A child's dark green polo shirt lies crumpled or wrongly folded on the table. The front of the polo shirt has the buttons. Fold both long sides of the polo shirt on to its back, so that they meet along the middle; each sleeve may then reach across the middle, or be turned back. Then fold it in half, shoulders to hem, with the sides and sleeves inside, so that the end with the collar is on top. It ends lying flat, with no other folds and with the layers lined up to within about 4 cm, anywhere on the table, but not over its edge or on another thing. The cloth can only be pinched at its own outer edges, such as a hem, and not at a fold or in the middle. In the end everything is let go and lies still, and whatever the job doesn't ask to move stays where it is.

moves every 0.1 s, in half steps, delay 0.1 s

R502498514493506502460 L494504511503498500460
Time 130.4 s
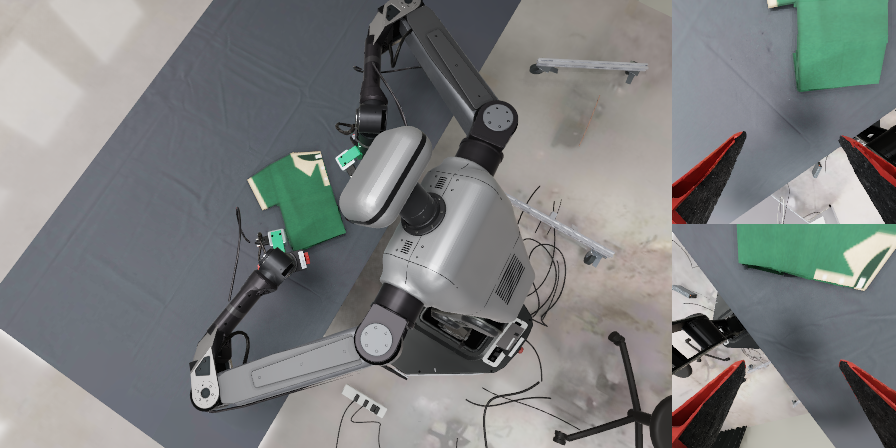C579 R527801348502599489453510588098 L472806280498599513597499524099

R505496526486510505460 L487508523504496501460
R507492566476526512460 L474518551509492502460
R510488593465538519471 L466526574514492501473
R516484631456556522483 L454536596519488502485
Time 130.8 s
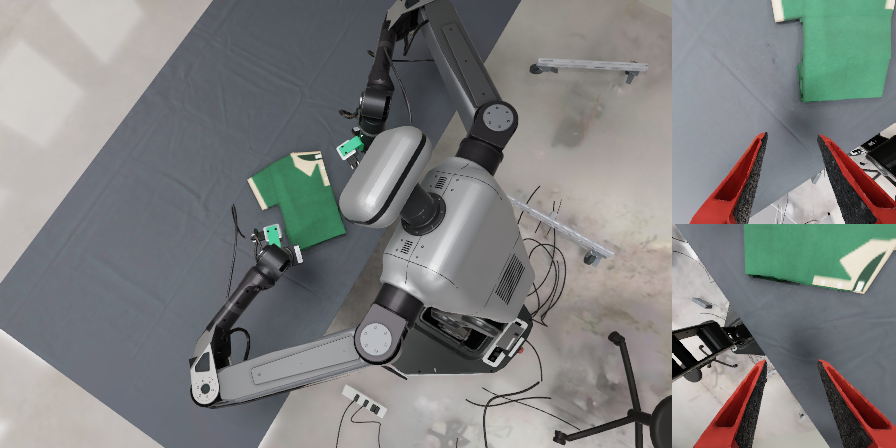C579 R527799354492596472459522588041 L467809288496598519596499528043

R520480651447566523494 L449540607520486500495
R524480669439572524500 L448540614520486500500
R527480682435578526500 L447538616522486501500
R531482690436582524500 L449538617522486501500
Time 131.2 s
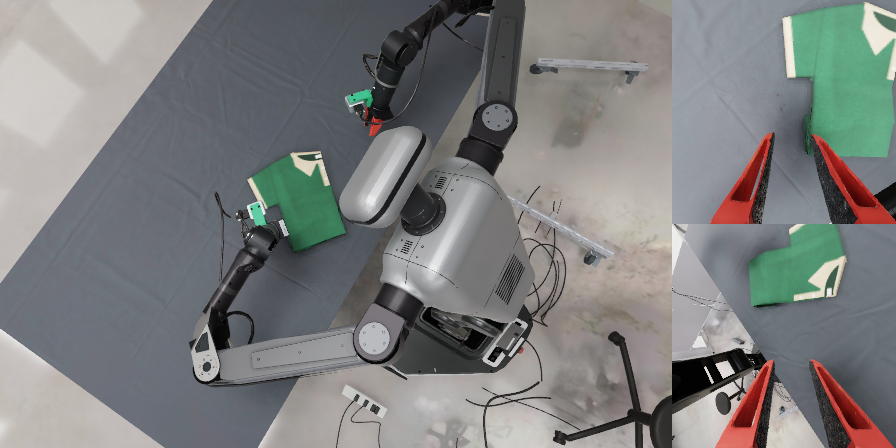C579 R527794372469579448476547585036 L457815307492595531593496537038

R538492685441578518500 L449538617522486501500
R535498642449560514500 L452544609519486502500
R530504616454548510500 L458552601519488502500
R523508578468532506500 L472554579513492500500
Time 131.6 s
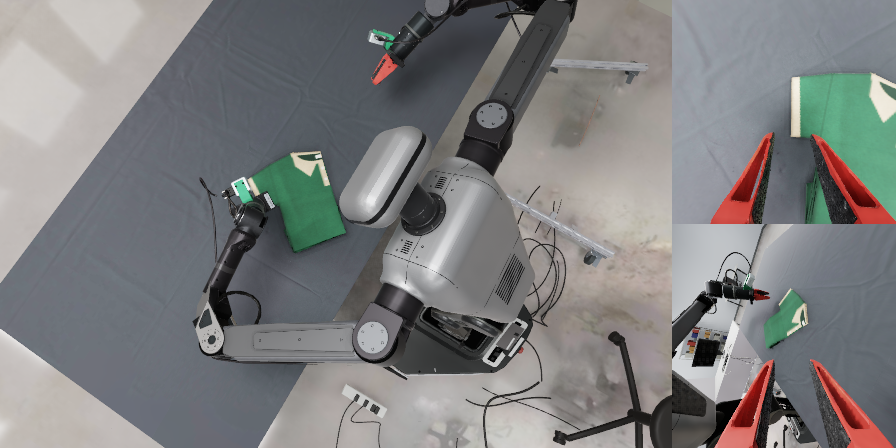C579 R530788406429543444499578562036 L444824331485588545588492546038

R518512552479522501500 L482554559508494499500
R511508519490510500500 L492538537
R508508506497504498500 L498528519
R506506502 L500514510
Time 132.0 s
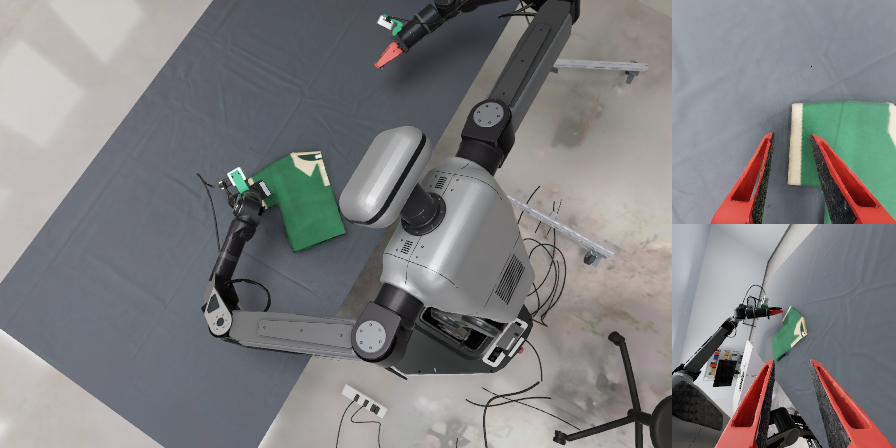C579 R532789412424537447503584555036 L442832338484587547587490549038

R504504501 L499504504
R504504501
R504504501
R504502501
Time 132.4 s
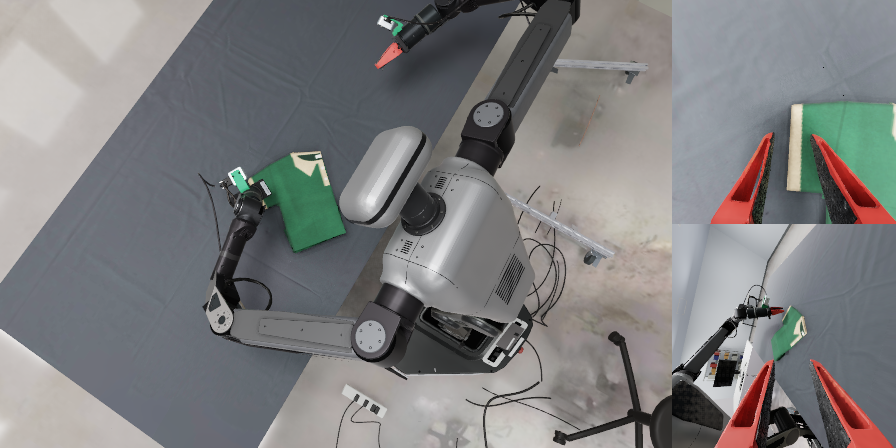C579 R532789412424538447504584554036 L442833339484587547587490549038

hold
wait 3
L498504503499500504500
L497510508498502506500
L501522511494502508500
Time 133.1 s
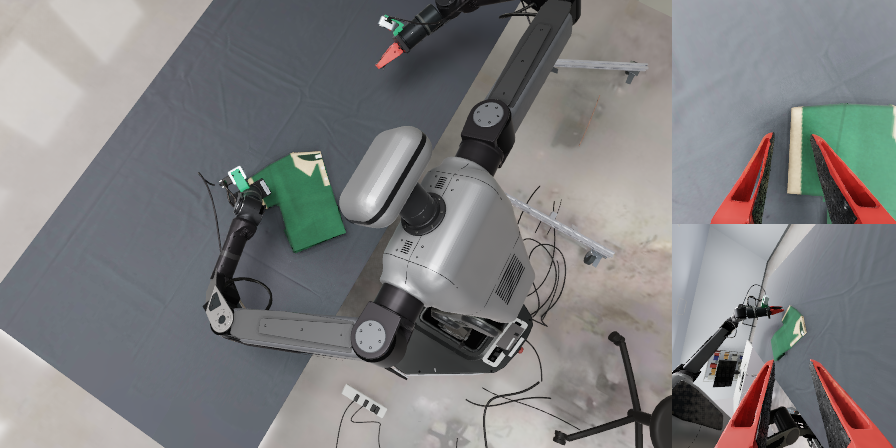C579 R532789412424538447504584554036 L441833340483586548587491548038

L502528514493502512500
L507526513496502509500
L508520509496502505500
L502512501
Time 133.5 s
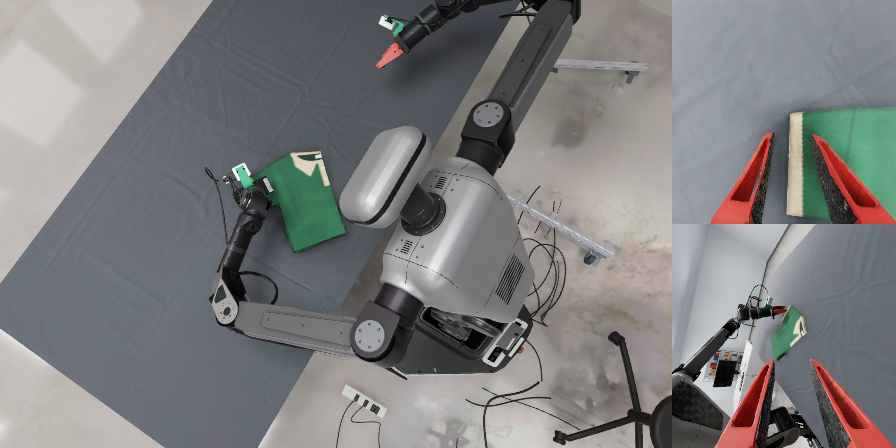C579 R532789412424538447504584554036 L441837342477586545589499546038

L500506500
hold
hold
L500502497
L500502497
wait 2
L502502497497500500500
L504504495
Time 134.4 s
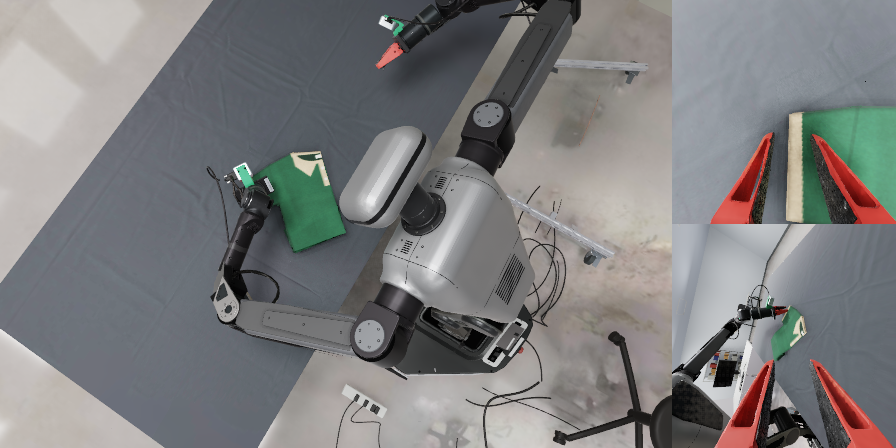C579 R532789412424538447504584554036 L441838342476587544588500547038

L504506498
L506508499
L503508500
L502510501
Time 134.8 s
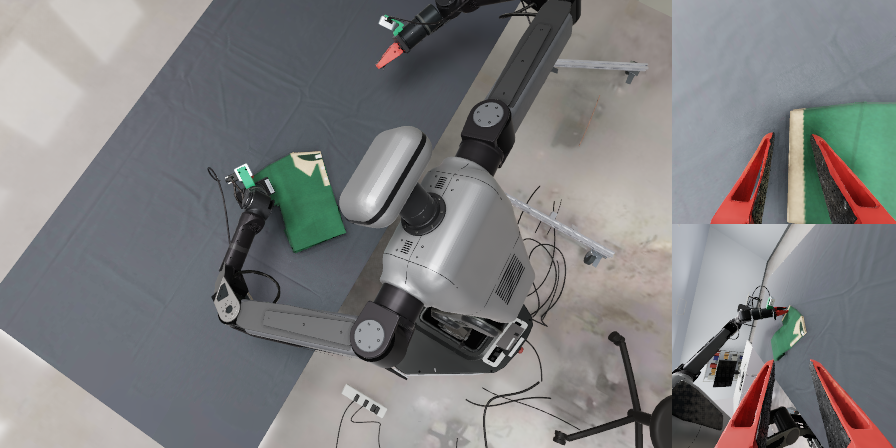C579 R532789412424538447504584554036 L442839342476587544588501547038

L500512500
L502512501
L504514498
L504516495
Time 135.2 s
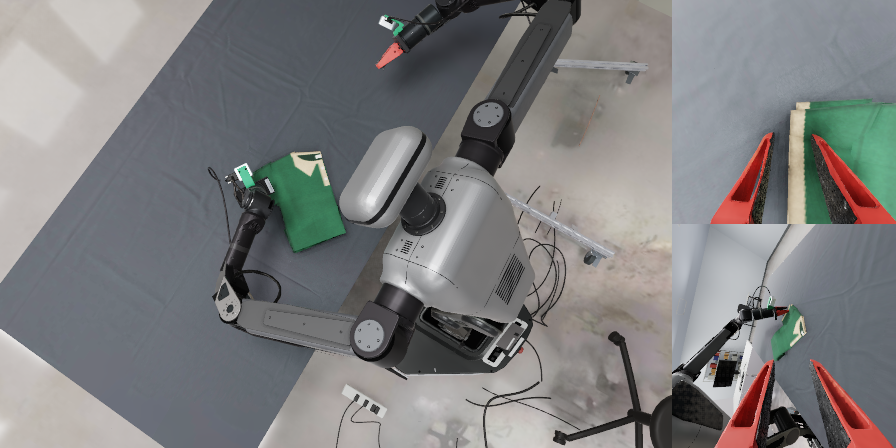C579 R532789412424538447504584554036 L441840343476586545589501546038

L503518492
L500500500500500500500
L500500500
hold
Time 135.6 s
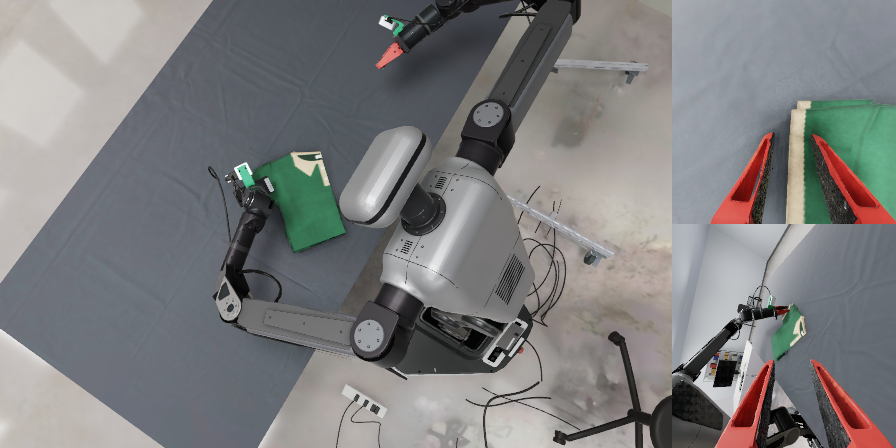C579 R532789412424538447504584554036 L441840343475586546589501546038

hold
L500500497500500500462
L500500497500500500462
L500500497500500500476
L501500498500500500483
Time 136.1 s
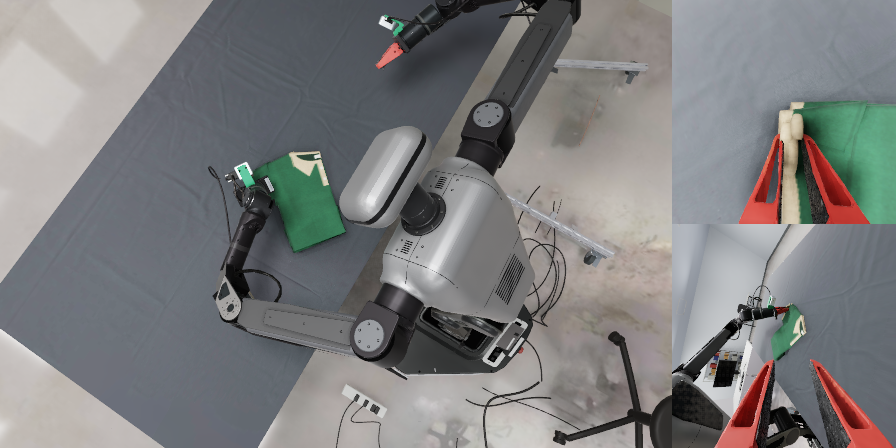C579 R532789412424538447504584554036 L441840344475585546589501546018

L501500498500500500484
L501500498500500500484
hold
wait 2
L498486499506502502490
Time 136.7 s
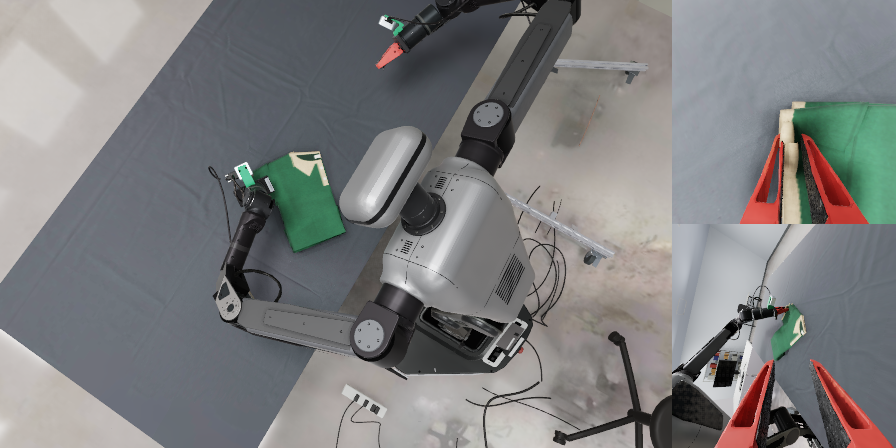C579 R532789412424538447504584554036 L441840344475586546589501545017

L495472494511504506490
L483440487524506511490
L473414482535510517490
L463388469541512522490
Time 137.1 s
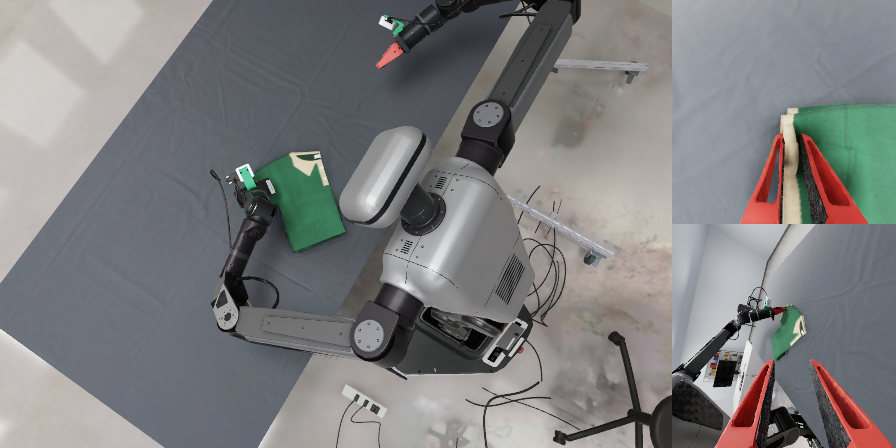C579 R532789412424538447504584554036 L442831342474577559592500540017

L455370463546512525490
L446364459538508526490
L444368455529504525490
L442364461522502524490
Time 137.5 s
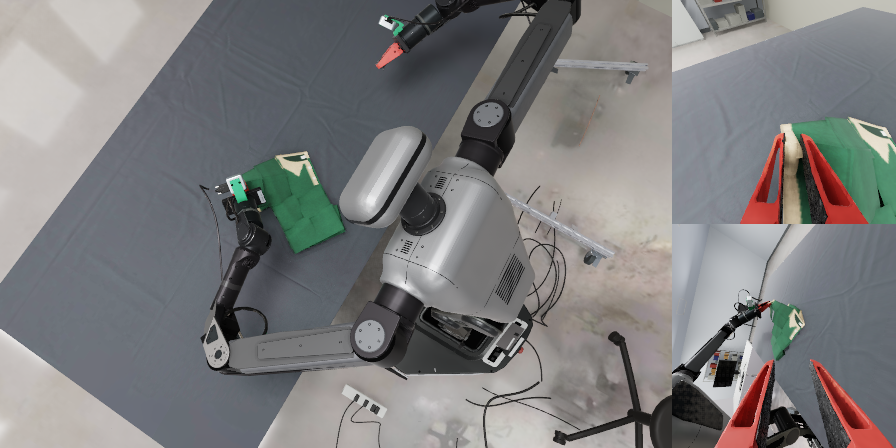C579 R532789412424538447504584554036 L435807336469554578594504534017

L442364461515500524490
L439362461512498524490
L438362460510498523490
L436366456510498520490
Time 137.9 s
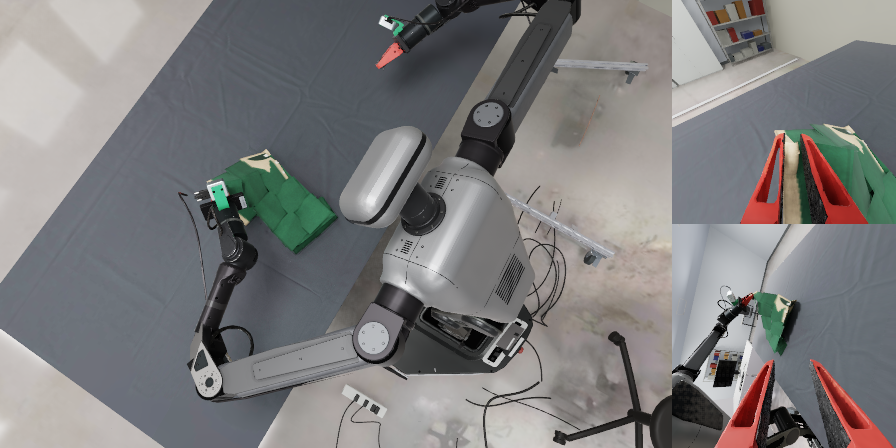C579 R532789412424538447504584554036 L425784329462543582592515535017

L432368453510498520490
L430372449508496519490
L429372448506496515487
L426372446506494515487
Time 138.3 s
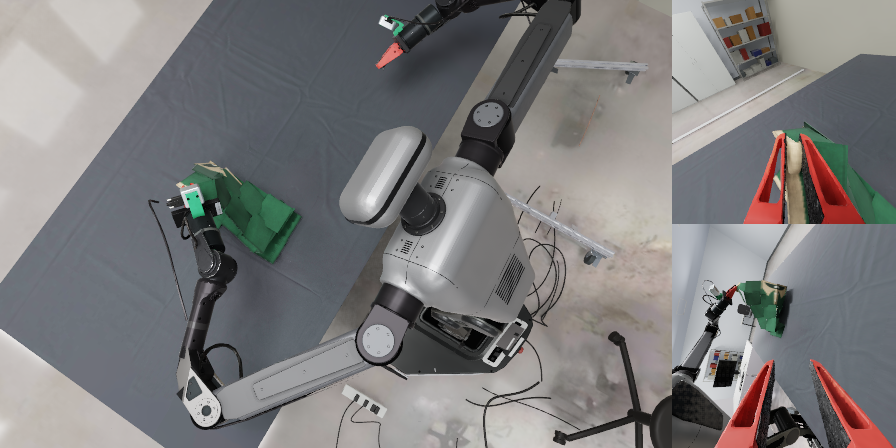C579 R532789412424538447504584554036 L414762321458536583591523536014

L421368445508492516487
L423370446505490516490
L424370447503488515490
L429368448503488515490
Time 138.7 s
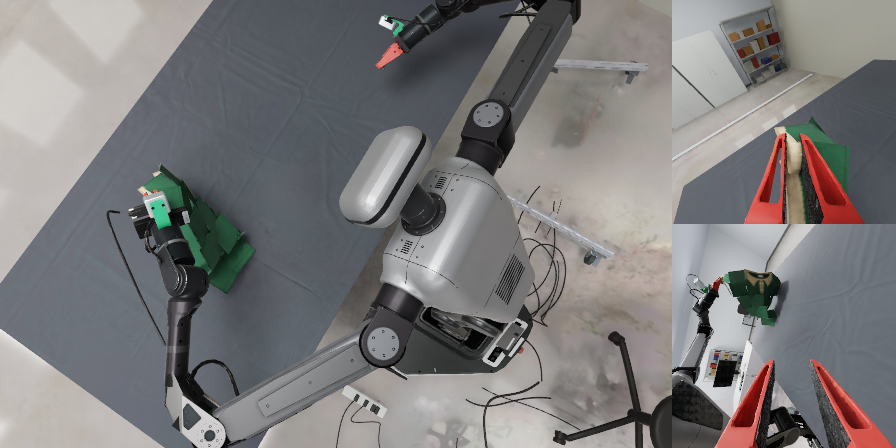C579 R532789412424538447504584554036 L401744312452532582587529540014

L430366449503488515490
L430366447505486514490
L430366447505486514490
L432366448505486514490
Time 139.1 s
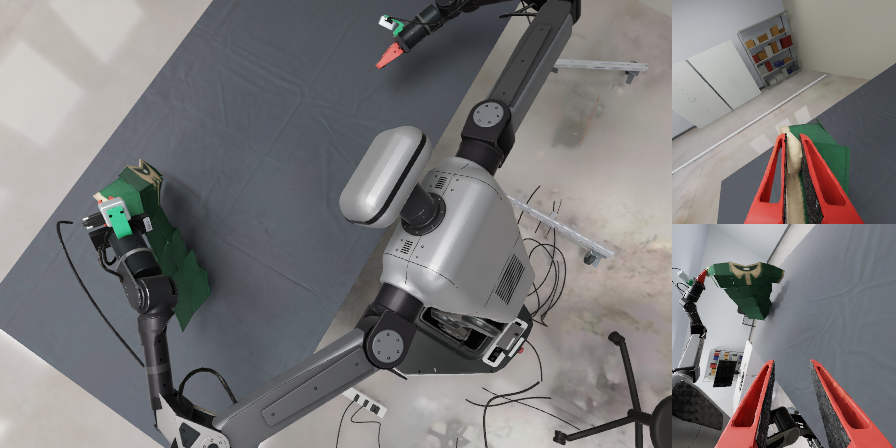C579 R532789412424538447504584554036 L386720301442528577580537547013

L433366449503484512490
L437366454501486511490
L439366458503486510490
L446376462504488508490
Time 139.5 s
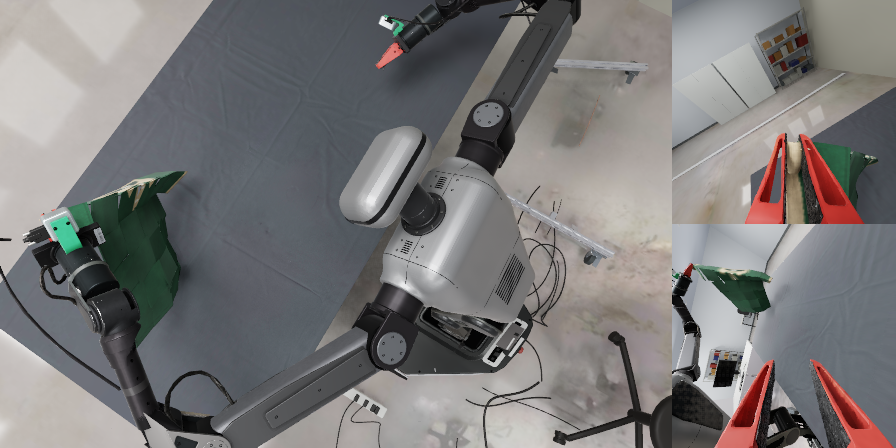C579 R532789412424538447504584554036 L372699290432525569572542555013

L456388469505490506490
L472416481504492505490
L484436491504496505490
L497460500
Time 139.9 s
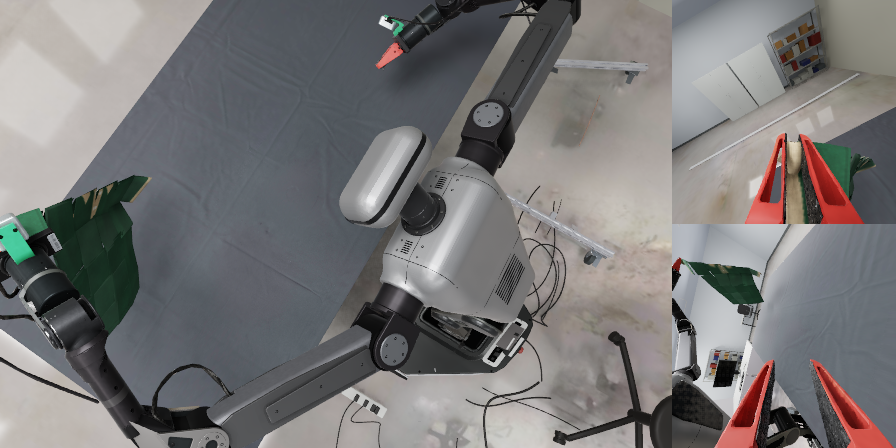C579 R532789412424538447504584554036 L365685285428524565568543559013

L500472500
L503478502
L502480501
L503480502
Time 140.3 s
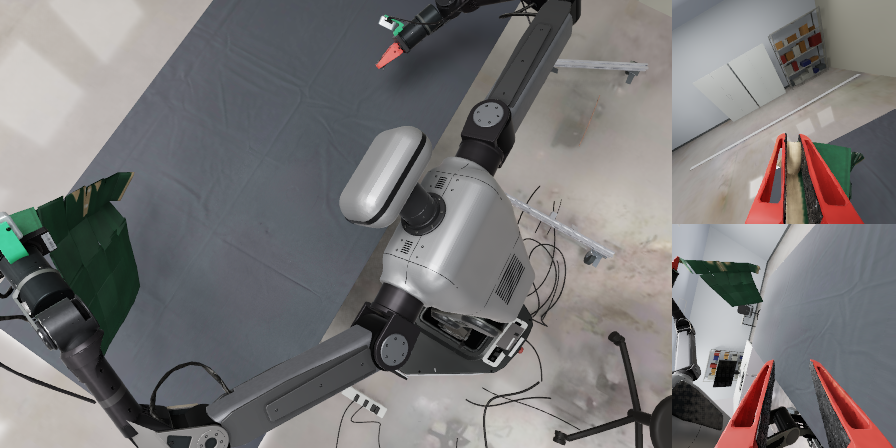C579 R532789412424538447504584554036 L364684285428524565568543560013

L503480500
L502484501
L500490500
L502496501
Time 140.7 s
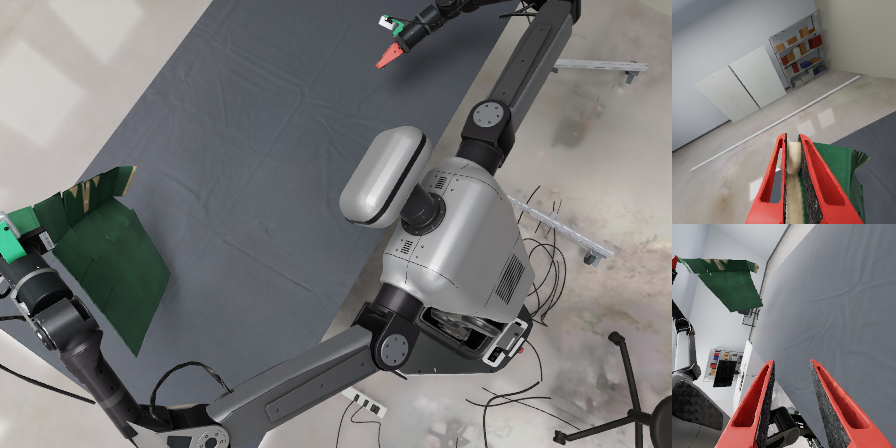C579 R532789412424538447504584554036 L365682285428522566568543560013

hold
hold
hold
hold
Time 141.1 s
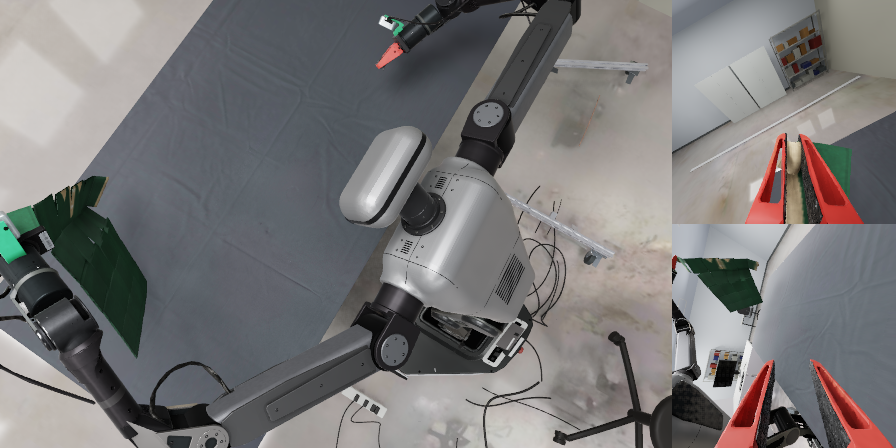C579 R532789412424538447504584554036 L365682285428522566568543560013

hold
hold
hold
hold
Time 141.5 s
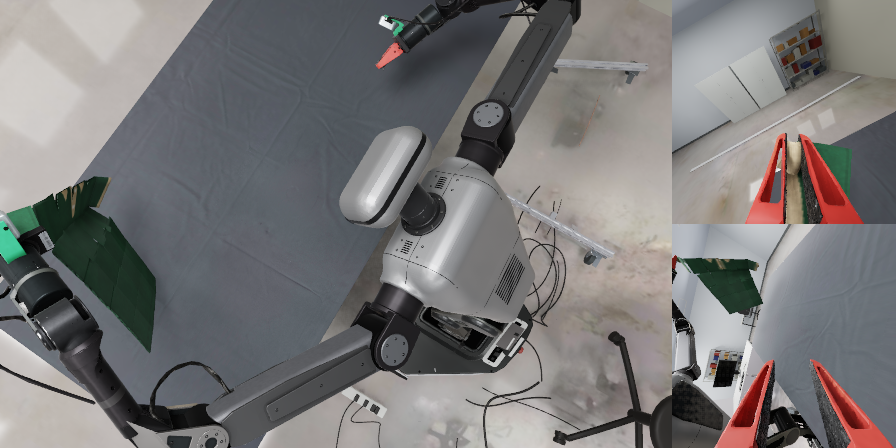C579 R532789412424538447504584554036 L365682285428522566568543560013

hold
hold
hold
hold
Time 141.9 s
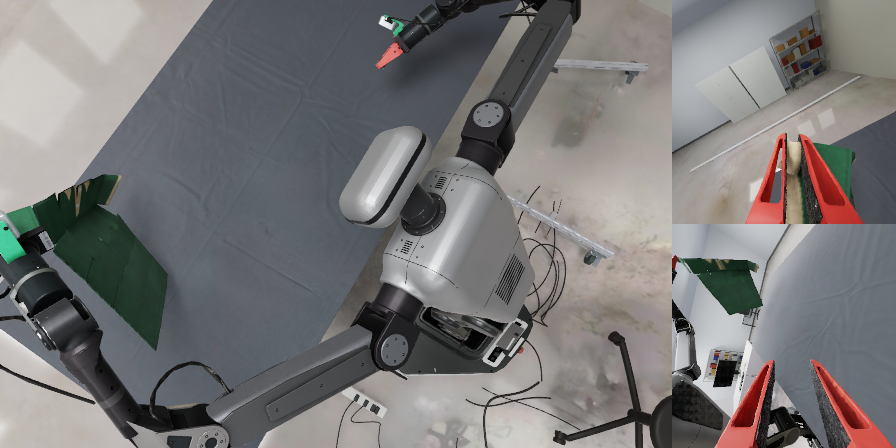C579 R532789412424538447504584554036 L365682285428522566568543560013

hold
hold
hold
hold
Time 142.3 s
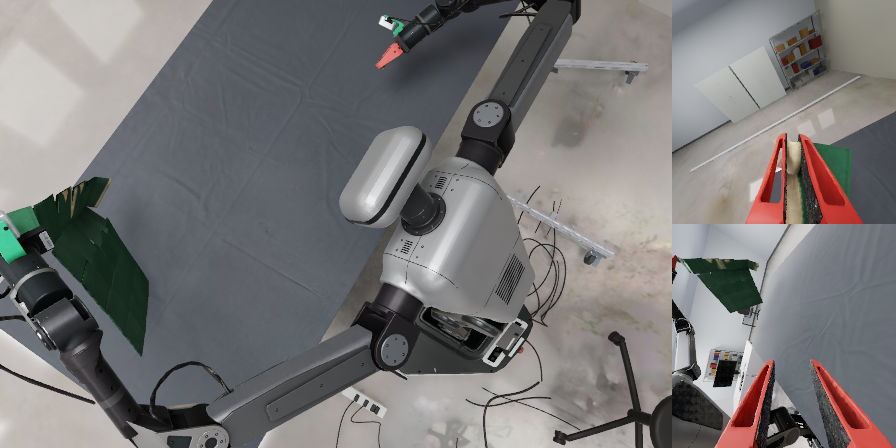C579 R532789412424538447504584554036 L365682285428522566568543560013

hold
hold
hold
hold
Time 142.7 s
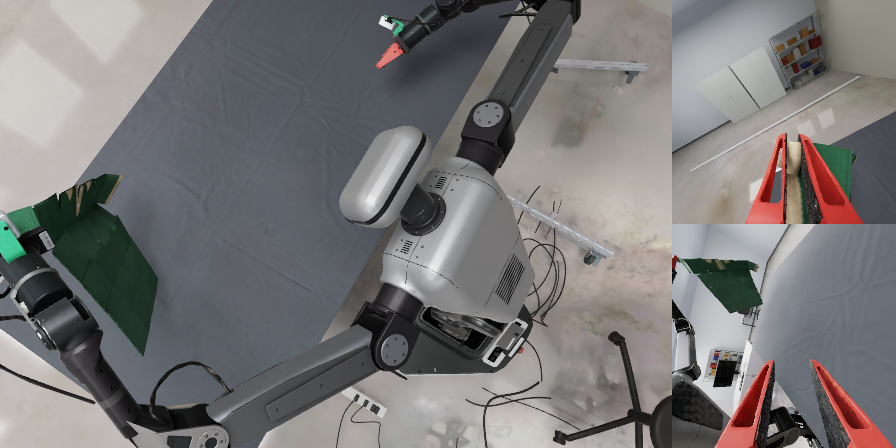C579 R532789412424538447504584554036 L365682285428522566568543560013

hold
hold
hold
hold
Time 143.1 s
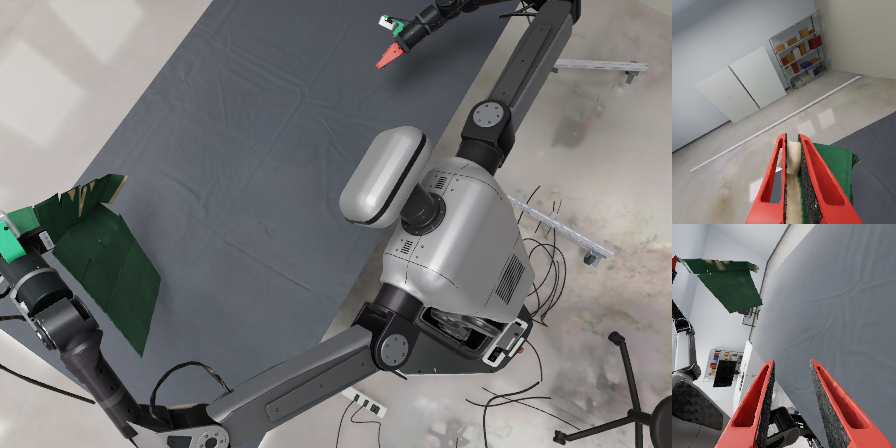C579 R532789412424538447504584554036 L365682285428522566568543560013

hold
hold
hold
hold
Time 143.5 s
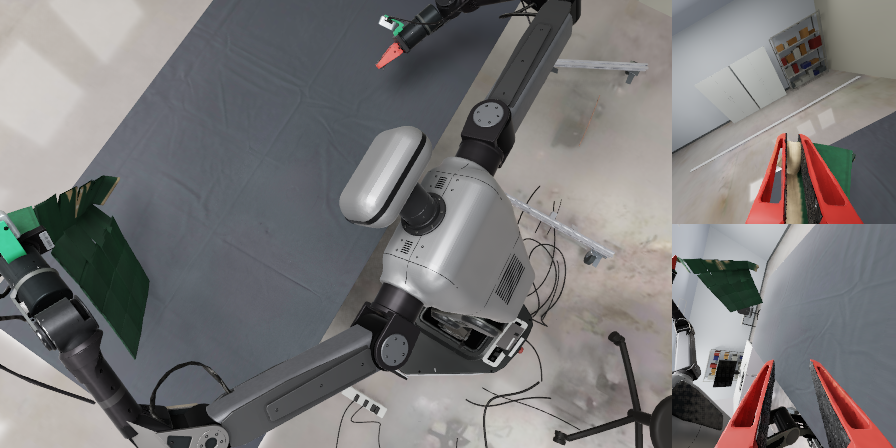C579 R532789412424538447504584554036 L365682285428522566568543560013

hold
hold
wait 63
L507500490500504500490
L516500479500510500490
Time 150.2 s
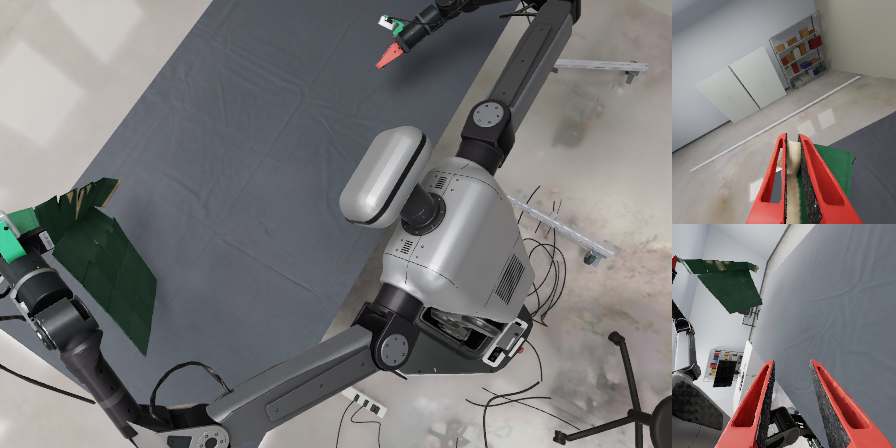C579 R532789412424538447504584554036 L366682285429522567568543559013

L532498454500520503490
L542498429502526504490
L552498402505534506490
L562498389505540506490
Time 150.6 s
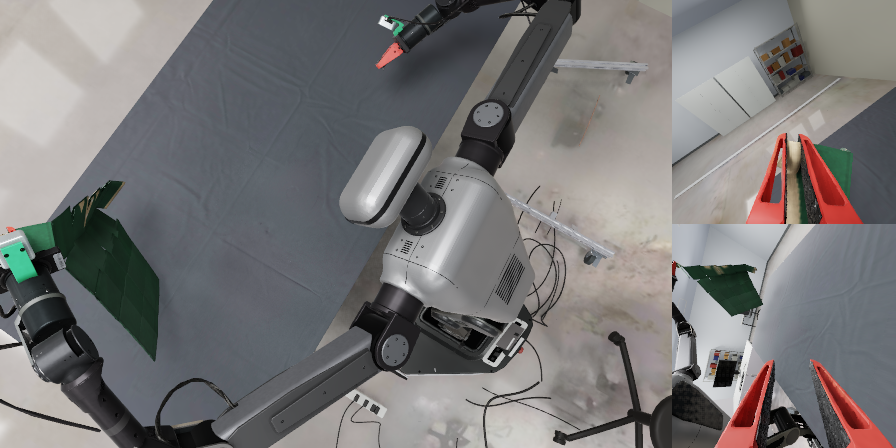C579 R532789412424538447504584554036 L376682277445521581578548541012

L564498377510536507490
L564498377513534510490
L565500379515532514490
L565500381515530517490
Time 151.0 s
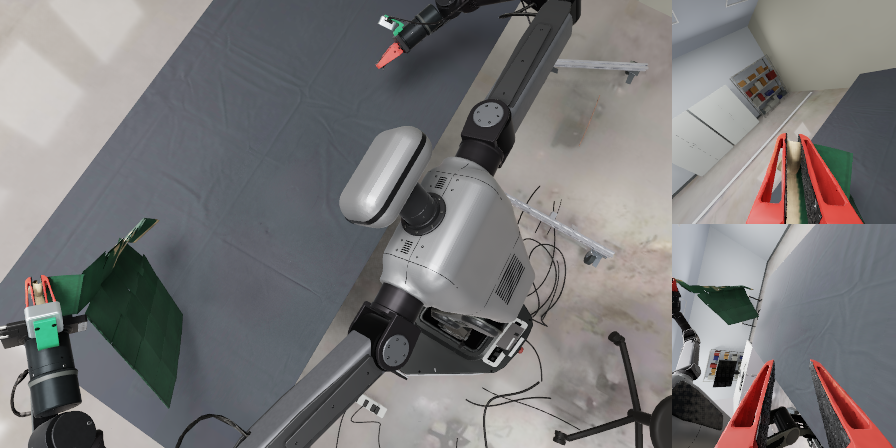C579 R532789412424538447504584554036 L391682257470512594582554520012

L567502383518528516490
L569502384518524516490
L567502385521520516490
L569500387523518515490
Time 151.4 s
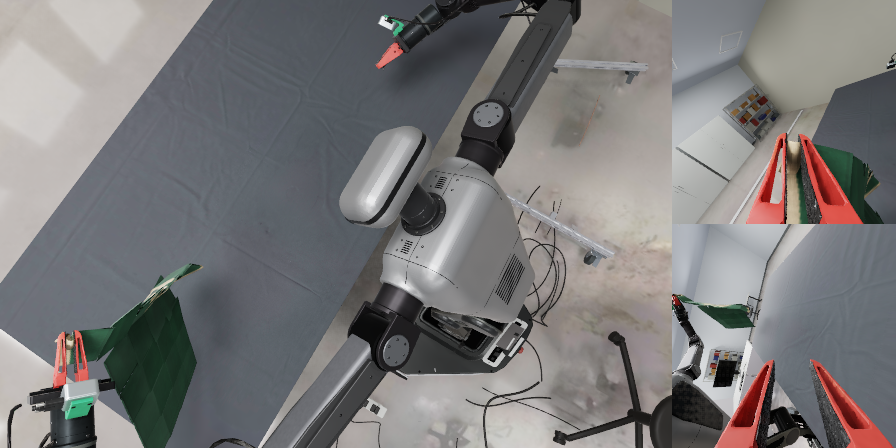C579 R532789412424538447504584554036 L406681236489498599577563509012

L559502399521514511490
L552504412518510509490
L536502440512506507490
L523500457508504503490
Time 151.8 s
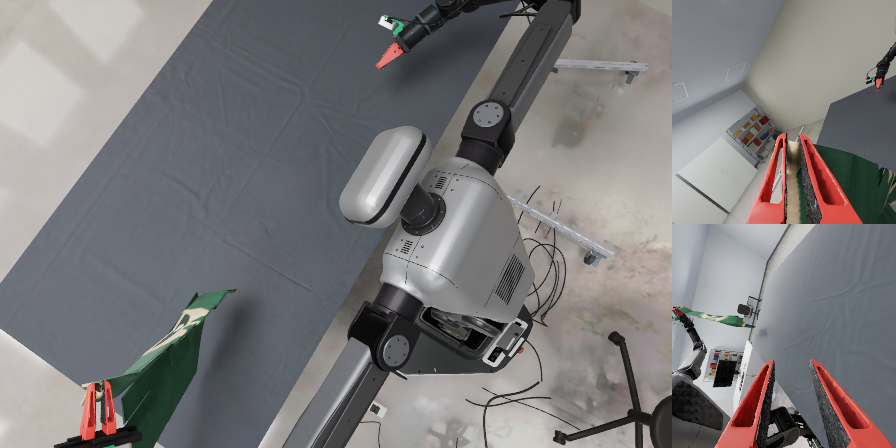C579 R532789412424538447504584554036 L417682221499486599573568510012

L510500477
L503498490
L501500496
hold
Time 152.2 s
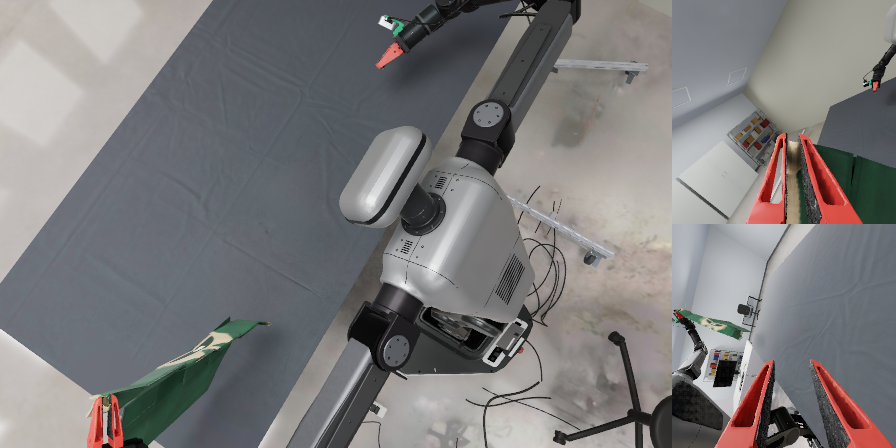C579 R532789412424538447504584554036 L418682218499485599573568511012

hold
hold
hold
hold
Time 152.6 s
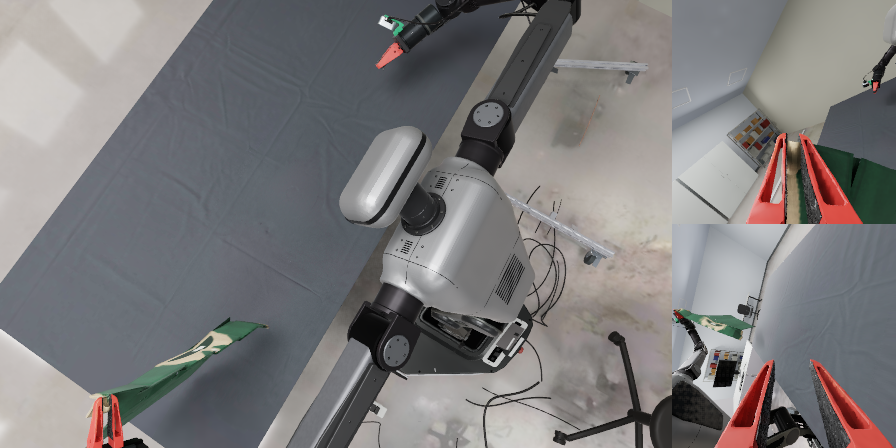C579 R532789412424538447504584554036 L419681218500485599573568511012

hold
hold
hold
hold
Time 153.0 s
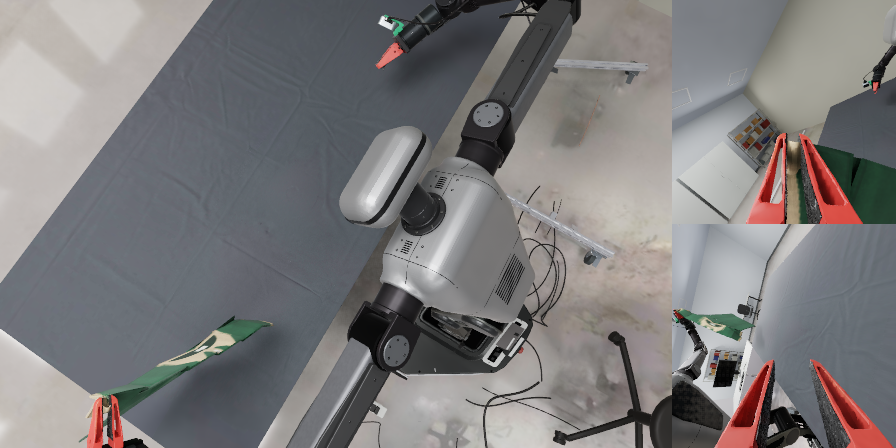C579 R532789412424538447504584554036 L419681218500485599573568511012

hold
hold
hold
hold
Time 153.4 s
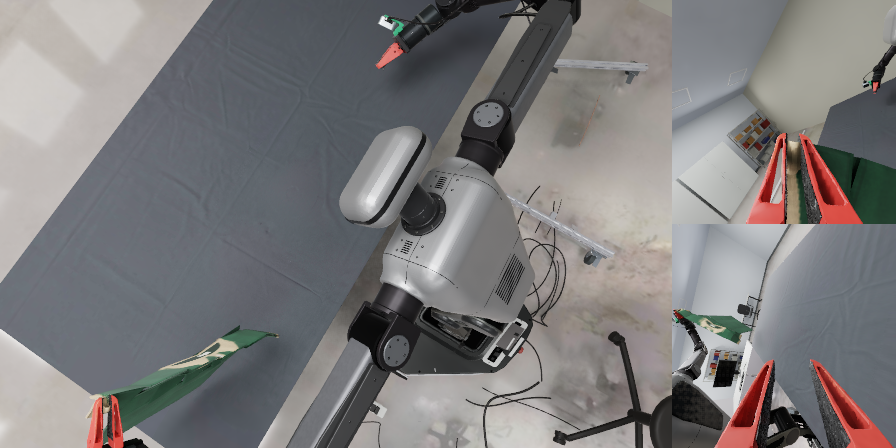C579 R532789412424538447504584554036 L419681218500485599573568511012

hold
hold
hold
hold
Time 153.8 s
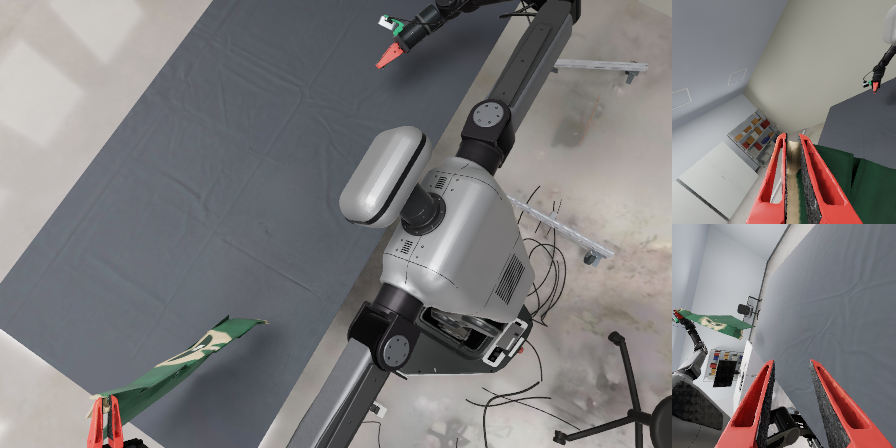C579 R532789412424538447504584554036 L419681218500485599573568511012

hold
hold
hold
hold
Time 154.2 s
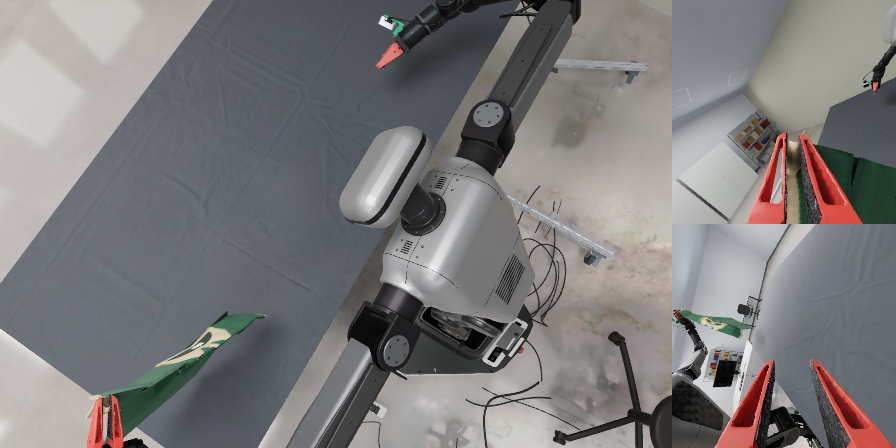C579 R532789412424538447504584554036 L419681218500485599573568511012

hold
hold
hold
hold
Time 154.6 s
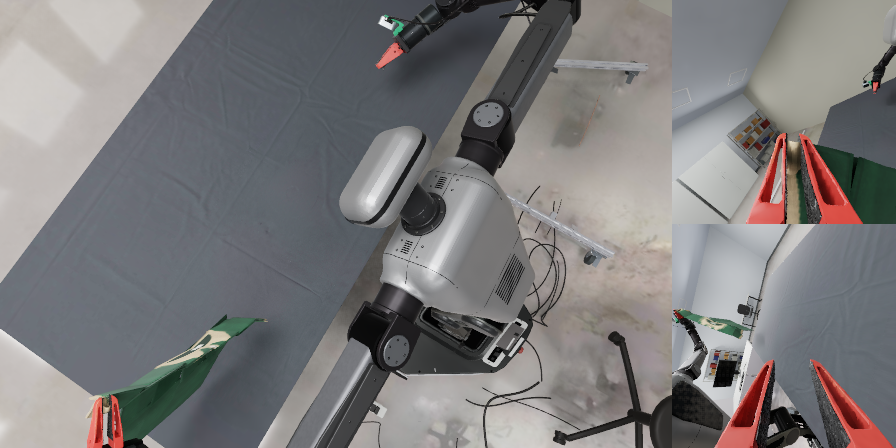C579 R532789412424538447504584554036 L419681218500485599573568511012

hold
hold
hold
hold
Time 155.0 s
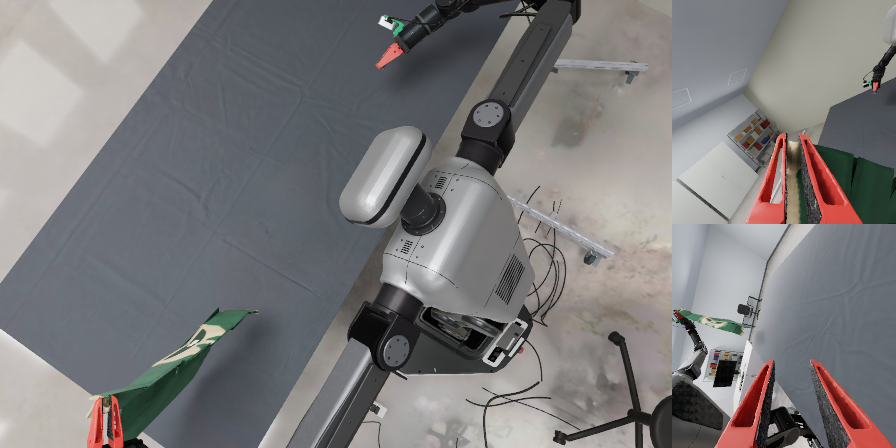C579 R532789412424538447504584554036 L419681218500485599573568511012

hold
hold
hold
hold
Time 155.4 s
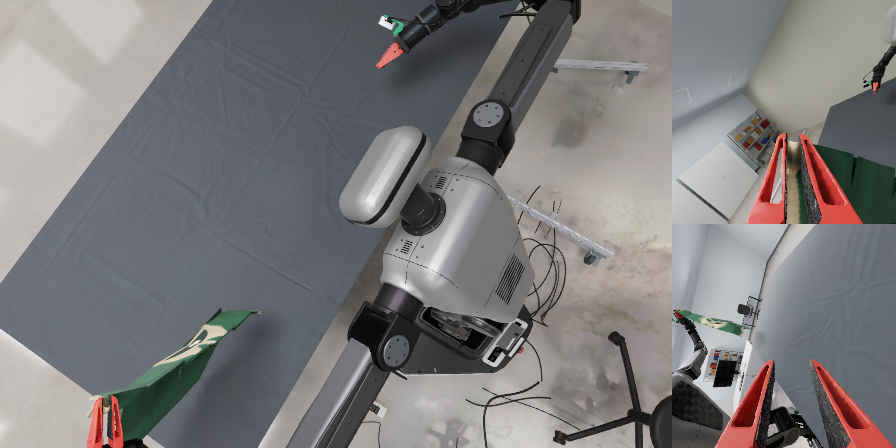C579 R532789412424538447504584554036 L419681218500485599573568511012

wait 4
L501508511500506503490
L503516522500512503490
L504538551499524502490
L507552576496534505490
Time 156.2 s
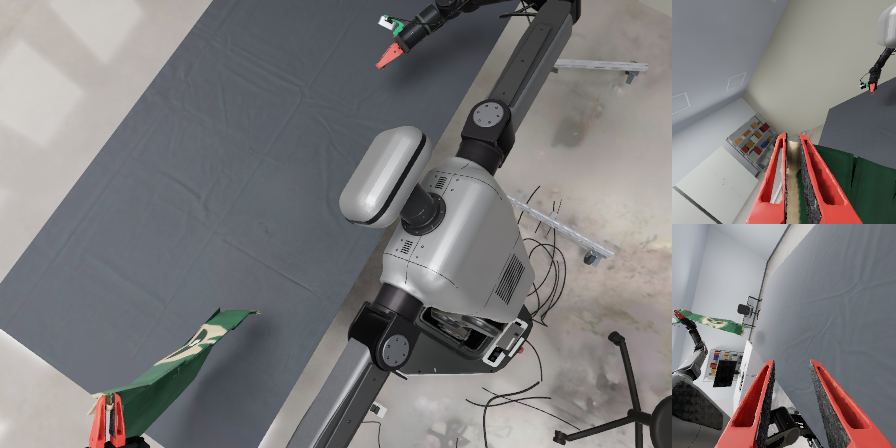C579 R532789412424538447504584554036 L420684220508482598571570507012

L514568604493536502490
L520572619493534502490
L536574624491528506490
L546570621488522506490
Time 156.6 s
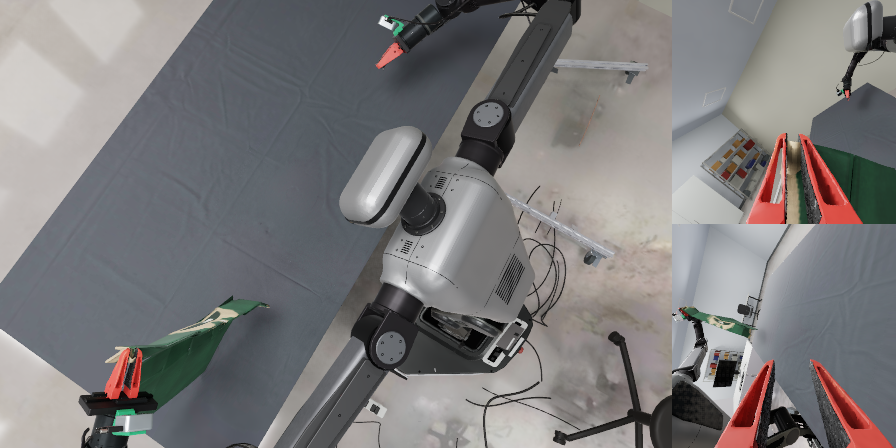C579 R532789412424538447504584554036 L424697240529487595567574490012

L561570612481522508490
L565572605474524511490
L573572601473526512490
L580570599473526512490
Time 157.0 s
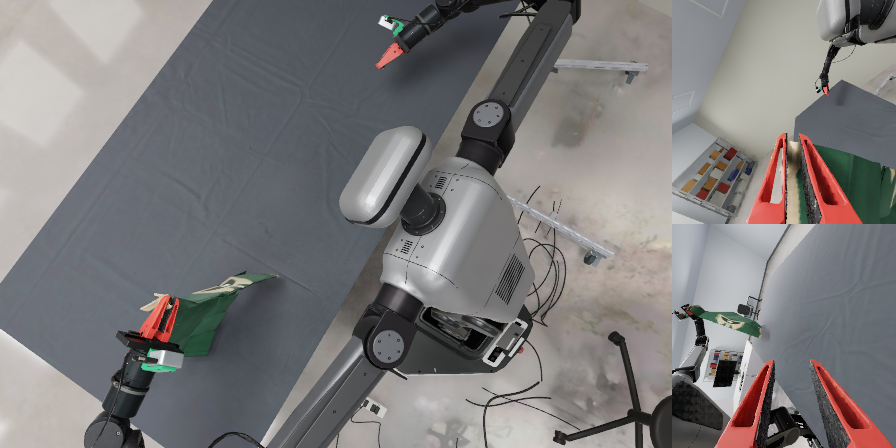C579 R532789412424538447504584554036 L435710260542503591558576471012

L584572594477524513490
L584574592483522515490
L586578588489520514490
L587578587493518515490
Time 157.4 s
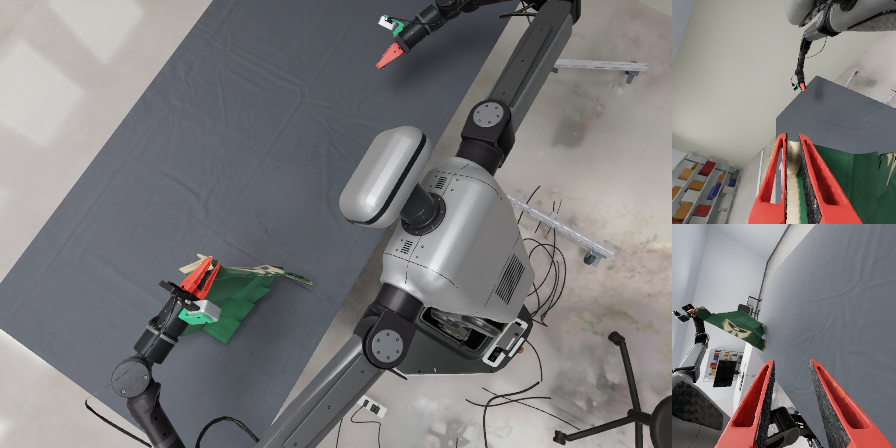C579 R532789412424538447504584554036 L450724278552517584546577455012

L584580587492516514490
L580582586487514513490
L576584591481510511490
L572584593477508510490
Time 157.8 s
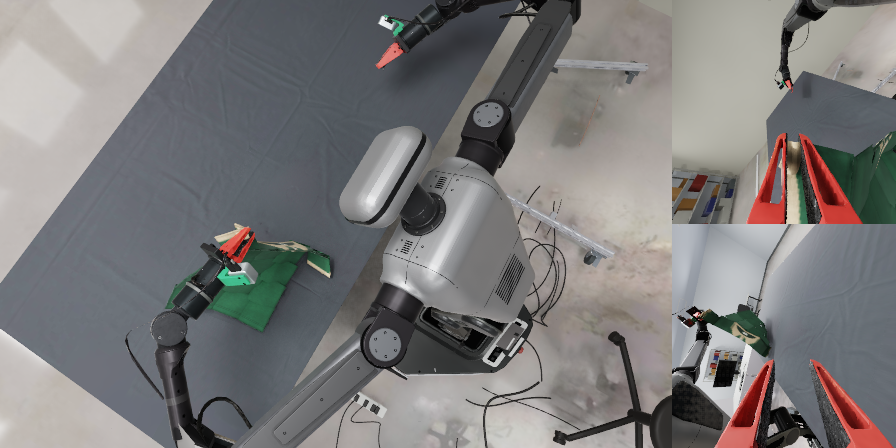C579 R532789412424538447504584554036 L463740295554529579537576447012

L571584595477510510490
L570586596477510510490
L566588595480508510490
L564590594486508509490
